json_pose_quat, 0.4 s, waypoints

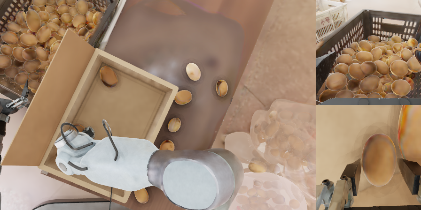R 350 3 24, 9 14 -99, -56 83 7, 51. L 543 207 103, 95 -16 -27, -16 -99 0, 101. Camera 437 -155 1000, 2 -12 -99, 0 -99 12
{"right": {"position": [0.350, 0.003, 0.024], "rotation": [0.065, -0.290, 0.953, 0.056], "gripper": 0.051}, "left": {"position": [0.543, 0.207, 0.103], "rotation": [0.051, 0.795, -0.065, 0.600], "gripper": 0.101}}

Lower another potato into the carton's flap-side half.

{"right": {"position": [0.351, -0.001, 0.072], "rotation": [0.066, -0.289, 0.953, 0.058], "gripper": 0.052}}
